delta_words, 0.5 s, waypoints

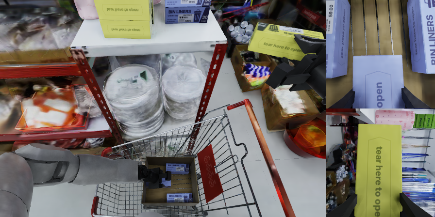R 301 215 340, -15 1 99, 1 -100 1, 46. L -6 985 223, 55 84 -1, -2 0 -100, 46. Base. Head 21 53. Camera 254, 0 80 60, 100 1 0

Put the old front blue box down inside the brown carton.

R right 0 close 18 L right 2 down 12 away 1 close 14 B500500500
